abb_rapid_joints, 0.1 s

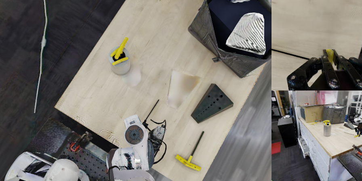R joints 94 -29 -134 -152 -85 160 -58, 341 -151 47, 7 -6 -100, -99 -11 -6, 17. Camera 280 -167 1435, 17 11 -98, 52 -86 -1
MoveAbsJ [94.3,-29.4,-133.8,-152.1,-85.5,160.0,-58.0], vmax, fine, tool0;
g_MoveTo 17.5;

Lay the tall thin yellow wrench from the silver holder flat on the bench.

MoveAbsJ [97.1,-34.7,-135.8,-150.9,-86.7,158.4,-56.9], vmax, fine, tool0;
g_MoveTo 0.6;
